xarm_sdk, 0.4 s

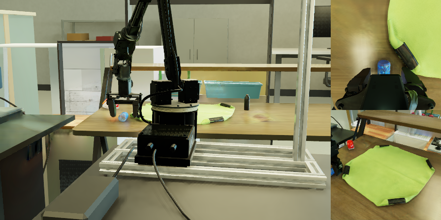R 259 174 23, 0 1 -100, 7 -100 -1, 50. Camera -822 -111 250, 97 15 -19, 16 -99 -1
arm.set_servo_cartesian([259.2, 173.8, 22.5, -179.5, 0.1, 3.9])
arm.set_gripper_position(833)

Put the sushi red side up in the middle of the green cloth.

arm.set_servo_cartesian([305.6, 198.8, 65.7, -178.3, -3.5, 17.3])
arm.set_gripper_position(846)
